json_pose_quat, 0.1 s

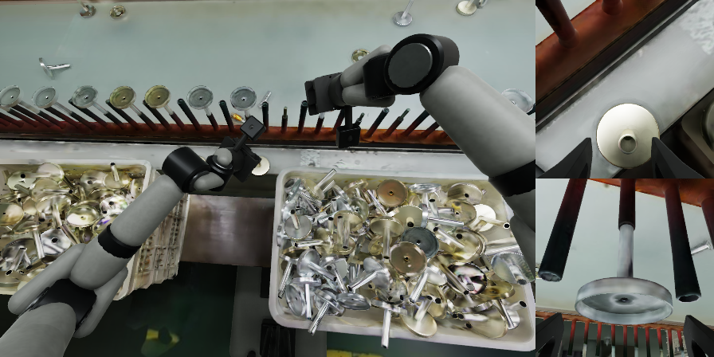R 632 -98 206, 51 12 -85, -25 97 -1, 79. L 526 84 88, 45 -36 -82, -64 -77 -2, 37. Base. Camera 290 -9 651, 30 8 -95, 6 -100 -7
{"right": {"position": [0.632, -0.098, 0.206], "rotation": [0.269, -0.121, 0.955, 0.028], "gripper": 0.079}, "left": {"position": [0.526, 0.084, 0.088], "rotation": [0.096, 0.895, -0.328, 0.286], "gripper": 0.037}, "base": [0.000, 0.000, 0.000]}

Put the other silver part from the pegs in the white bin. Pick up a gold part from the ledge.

{"right": {"position": [0.633, -0.098, 0.197], "rotation": [0.269, -0.120, 0.955, 0.029], "gripper": 0.080}, "left": {"position": [0.526, 0.082, 0.072], "rotation": [0.097, 0.895, -0.327, 0.285]}}
